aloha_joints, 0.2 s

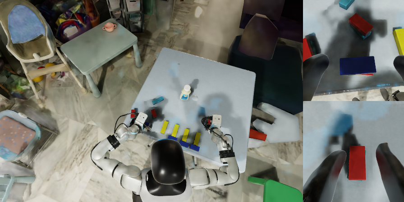R joints -12 -64 -10 -6 77 45 -22, 318 -319 65, 75 -13 -65, -18 -98 0, 46. L joints -61 67 -45 -22 -97 44 31, 320 84 98, 60 -38 -70, -53 -85 0, 77. Camera -37 54 1019, 47 -1 -88, -3 -100 0
[-1.069, 1.178, -0.786, -0.388, -1.695, 0.765, 0.537, 0.98, -0.210, -1.112, -0.170, -0.097, 1.346, 0.787, -0.377, 0.59]

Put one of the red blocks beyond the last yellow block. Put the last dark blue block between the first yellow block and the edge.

[-1.053, 1.170, -0.791, -0.387, -1.679, 0.752, 0.543, 1.00, -0.213, -1.104, -0.161, -0.090, 1.331, 0.773, -0.372, 0.60]
